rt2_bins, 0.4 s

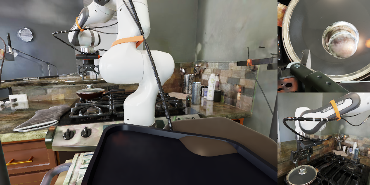R 583 246 179, 0 0 -100, 0 100 0, 88. Camera -488 90 295, 96 -18 -20, -18 -98 -2

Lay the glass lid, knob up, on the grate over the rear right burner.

0 129 129 100 128 128 128 0
